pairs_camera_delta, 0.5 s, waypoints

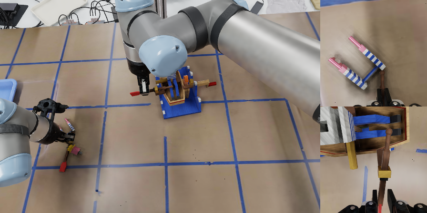R -51 -55 629, 0 51 86, 12 85 -51, 19. L -343 129 709, 11 37 92, 99 5 -14, 8. Camera 698, -5 -41 -91

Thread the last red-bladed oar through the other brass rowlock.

R: position x=+18 y=-1 z=-44 rotation rx=-3.2 ry=-13.7 rz=-12.5 grip=+1 | L: position x=+37 y=-47 z=-60 rotation rx=+2.6 ry=+0.6 rz=-9.0 grip=-7
